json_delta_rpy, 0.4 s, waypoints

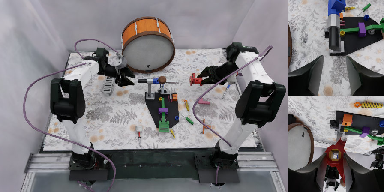R 373 -260 168, 13 43 -90, -99 -1 -15, 28. L 385 96 165, -5 -96 -27, -100 5 -1, 43. Camera -126 23 853, 51 2 -86, 0 -100 -2

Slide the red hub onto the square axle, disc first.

{"right": {"position": {"x": -4.3, "y": 29.8, "z": -9.4}, "rotation": {"roll": 4.7, "pitch": 5.5, "yaw": -1.4}, "grip": 0.00}, "left": {"position": {"x": -0.5, "y": -0.4, "z": 0.1}, "rotation": {"roll": -0.3, "pitch": 0.3, "yaw": -0.1}, "grip": 0.50}}
